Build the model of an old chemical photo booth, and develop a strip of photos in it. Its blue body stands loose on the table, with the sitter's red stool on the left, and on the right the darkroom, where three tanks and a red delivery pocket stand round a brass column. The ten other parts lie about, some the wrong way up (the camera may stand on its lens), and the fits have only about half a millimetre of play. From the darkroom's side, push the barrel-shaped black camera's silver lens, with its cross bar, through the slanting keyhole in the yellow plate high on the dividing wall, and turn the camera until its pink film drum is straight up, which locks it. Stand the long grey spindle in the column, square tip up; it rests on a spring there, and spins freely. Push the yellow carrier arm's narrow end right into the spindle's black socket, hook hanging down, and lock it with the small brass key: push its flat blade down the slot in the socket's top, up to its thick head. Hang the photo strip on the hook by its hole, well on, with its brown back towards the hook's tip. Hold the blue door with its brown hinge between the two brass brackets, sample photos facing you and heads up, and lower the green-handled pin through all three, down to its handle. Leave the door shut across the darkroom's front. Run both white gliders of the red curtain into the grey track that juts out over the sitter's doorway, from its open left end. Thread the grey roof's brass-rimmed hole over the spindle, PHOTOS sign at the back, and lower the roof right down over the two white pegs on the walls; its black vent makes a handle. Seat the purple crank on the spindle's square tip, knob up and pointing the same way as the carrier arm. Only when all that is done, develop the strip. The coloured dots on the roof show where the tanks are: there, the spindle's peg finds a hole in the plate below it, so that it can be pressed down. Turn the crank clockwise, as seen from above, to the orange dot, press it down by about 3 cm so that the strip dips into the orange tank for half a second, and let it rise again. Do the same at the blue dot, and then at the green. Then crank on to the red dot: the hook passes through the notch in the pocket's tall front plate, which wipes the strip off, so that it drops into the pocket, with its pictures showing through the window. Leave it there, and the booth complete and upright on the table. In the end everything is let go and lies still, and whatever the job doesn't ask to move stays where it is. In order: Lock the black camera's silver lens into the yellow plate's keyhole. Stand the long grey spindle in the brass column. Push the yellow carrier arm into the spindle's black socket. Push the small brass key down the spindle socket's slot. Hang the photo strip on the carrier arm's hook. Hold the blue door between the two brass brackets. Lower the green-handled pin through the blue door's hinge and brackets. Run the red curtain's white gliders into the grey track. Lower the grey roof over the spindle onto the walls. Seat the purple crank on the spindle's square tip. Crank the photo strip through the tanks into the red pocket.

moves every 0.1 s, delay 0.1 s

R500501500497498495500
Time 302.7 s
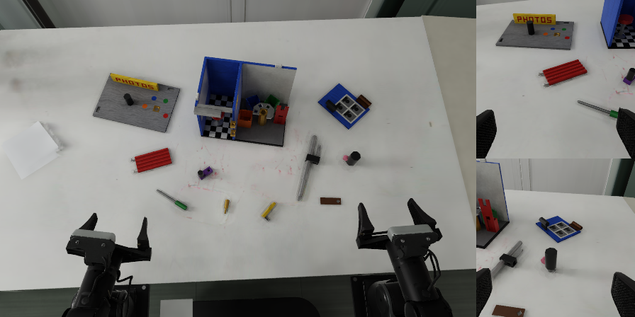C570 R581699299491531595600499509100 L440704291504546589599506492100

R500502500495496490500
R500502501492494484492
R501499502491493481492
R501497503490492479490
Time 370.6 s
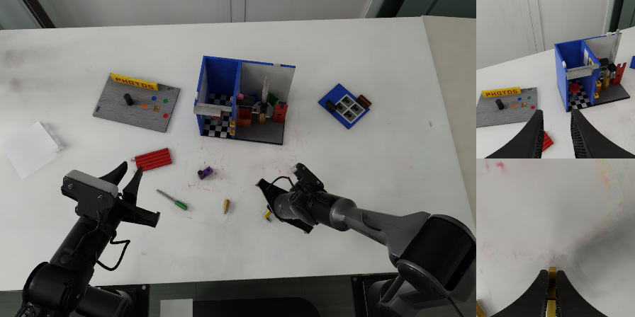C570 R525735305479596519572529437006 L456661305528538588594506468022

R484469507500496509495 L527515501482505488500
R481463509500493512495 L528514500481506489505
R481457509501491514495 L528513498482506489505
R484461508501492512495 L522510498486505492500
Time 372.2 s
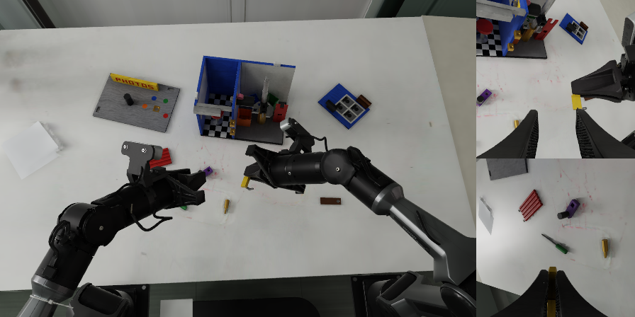C570 R508692314433571519566570473006 L484672305559562551580449469030

R497477503505497505495 L521505492487504495500
R498483501503498504495 L519504493488504495500
R499486500502499503494 L518503493489504496500
R499487500501500503494 L516503493491504496500
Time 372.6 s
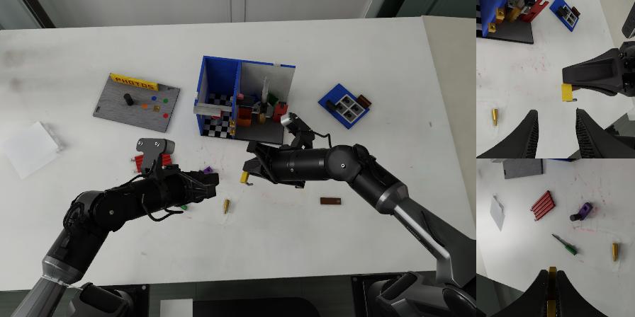C570 R507689315430568520565573478006 L490675305564564541576440475030

R499488500501500503494 L513503493492504497500
R499488500501500503494 L512503494493503498500
R499490500 L512503495493504498500
R499493500 L512503495493504498500
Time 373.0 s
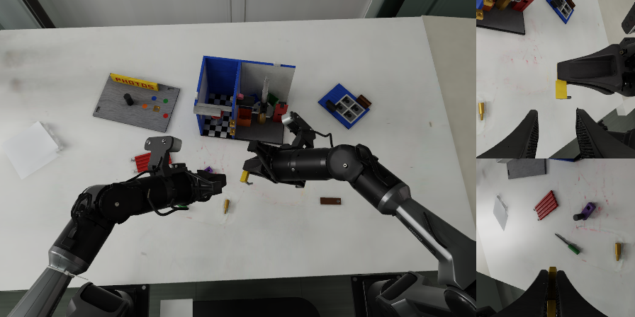C570 R507687315429567521564574478006 L493675305567565536574436478030

R499497500 L511503495494504499500
L508502495496503500500
L506501495497503500500
L504501495498502500500
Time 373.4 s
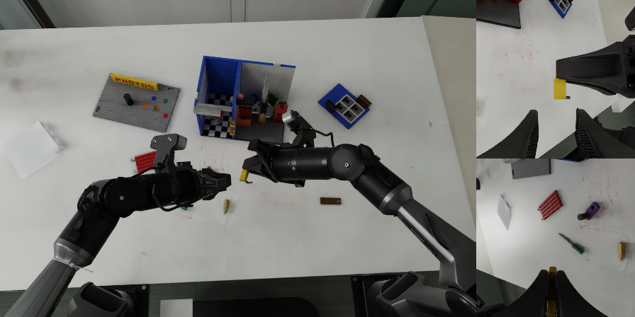C570 R507685315428566521563575479006 L495676305569565533572434480030

L503501496498503500500
L503501496498503500500
L503501496498503500500
L503501496
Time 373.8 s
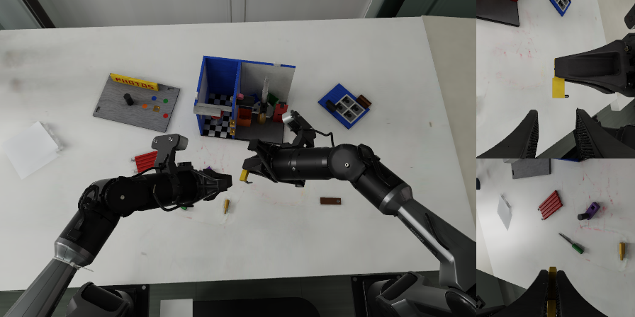C570 R507685315428566521563575479006 L495676304569565532572434480030

L502500498
hold
hold
hold
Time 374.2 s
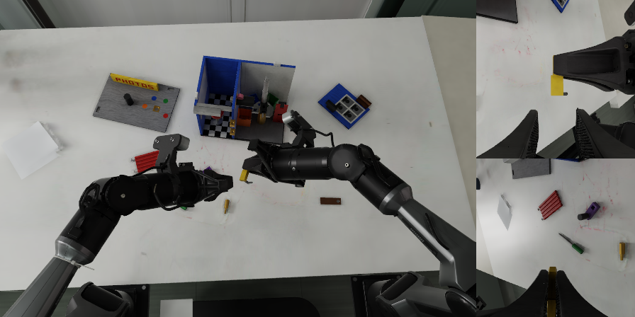C570 R507685315428566521563575479006 L496676304569565530572433479030

hold
L504504502501500500500
L508507505
L511510508
L512512510502499500500
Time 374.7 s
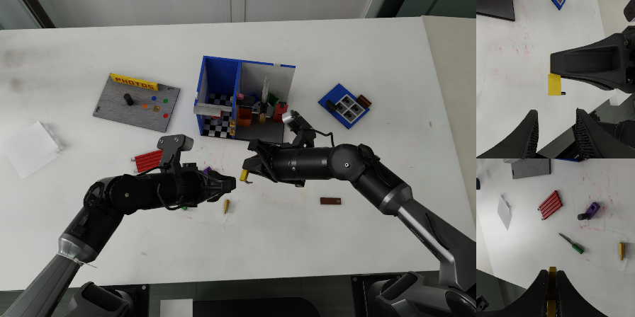C570 R507685315428566521563575479006 L498677304570565529571433478030

L510512508
L508511506
L505510505
L504509505
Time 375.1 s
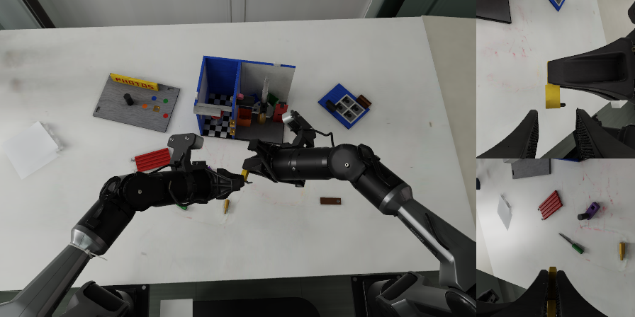C570 R507685315428566521563575479006 L502680306570565529571433477030

L504509504
L504509504
L504509504
L504509505
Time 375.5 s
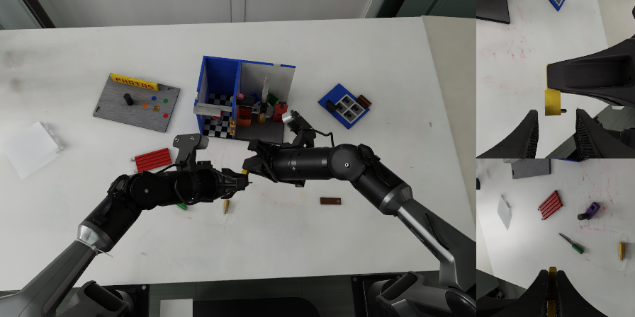C570 R507685315428566521563575479006 L504682306570565529571433477030

L504509504
L504510504
L502508503
L500506503
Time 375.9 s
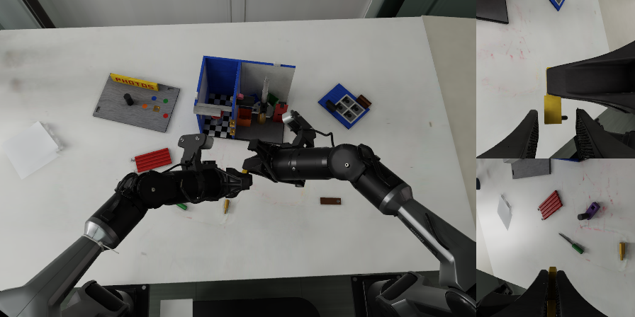C570 R507685315428566521563575479006 L506684307570565529571433477030

L499504502
L498503502
L498503502
L498503502
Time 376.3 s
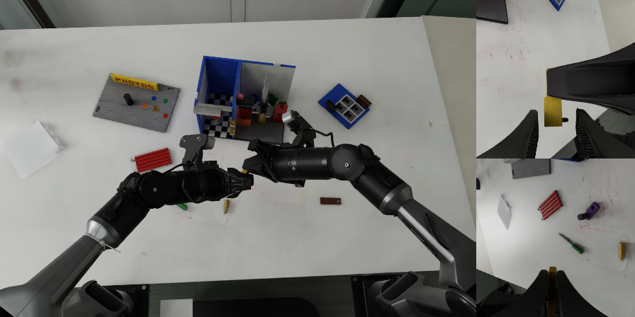C570 R507685315428566521563575479006 L506685307570565529571433477030

L498503501
L499502501
hold
hold
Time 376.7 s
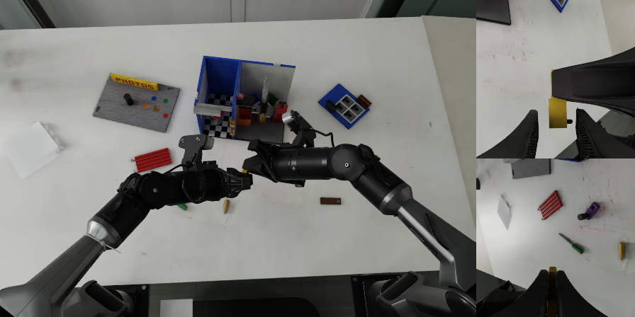C570 R507685315428566521563575479006 L506685308570565530571434478030

hold
L500500500500501500470
L499500500500501500470
L499500500500501500485
